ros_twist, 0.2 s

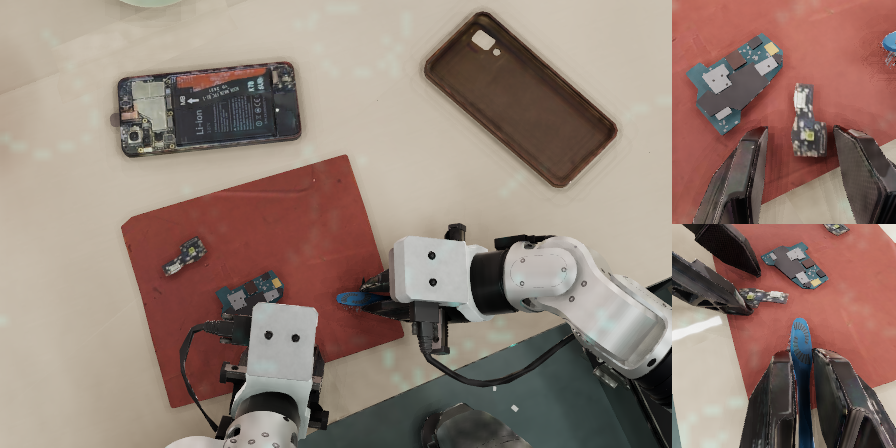R 241 -47 34, 31 78 -55, 92 -38 -2, 11. L 232 35 13, 56 -33 -76, -51 -86 0, 35. Camera 86 49 933, 24 -10 -97, -37 -93 0

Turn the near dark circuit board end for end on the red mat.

right_twist: {linear: {x: 0.000, y: 0.000, z: 0.000}, angular: {x: 0.00, y: 0.00, z: 0.00}}
right_gripper: {position: 0.000}
left_twist: {linear: {x: 0.001, y: -0.002, z: 0.000}, angular: {x: 0.00, y: -0.02, z: 0.03}}
left_gripper: {position: 0.024}
